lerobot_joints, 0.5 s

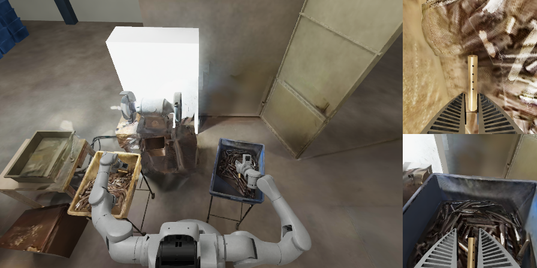R joints -58 -69 11 -123 105 -49 -46, 568 -366 873, 72 -1 -70, -3 -100 -1, 35. L joints -1 48 52 -41 42 -14 -59, 618 563 673, 24 22 -94, -96 18 -20, 21. Camera -105 -52 2024, 63 -3 -78, -2 -100 2
{"right_j1.pos": -58.3, "right_j2.pos": -69.2, "right_j3.pos": 10.9, "right_j4.pos": -123.2, "right_j5.pos": 104.6, "right_j6.pos": -48.6, "right_j7.pos": -45.8, "right_grip.pos": 29, "left_j1.pos": -1.2, "left_j2.pos": 47.6, "left_j3.pos": 52.0, "left_j4.pos": -40.9, "left_j5.pos": 41.8, "left_j6.pos": -14.2, "left_j7.pos": -58.7, "left_grip.pos": 17}

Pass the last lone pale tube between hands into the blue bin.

{"right_j1.pos": -67.7, "right_j2.pos": -65.4, "right_j3.pos": 22.3, "right_j4.pos": -129.5, "right_j5.pos": 101.1, "right_j6.pos": -50.6, "right_j7.pos": -43.5, "right_grip.pos": 35, "left_j1.pos": -1.0, "left_j2.pos": 47.2, "left_j3.pos": 51.8, "left_j4.pos": -40.1, "left_j5.pos": 41.6, "left_j6.pos": -14.2, "left_j7.pos": -58.1, "left_grip.pos": 15}
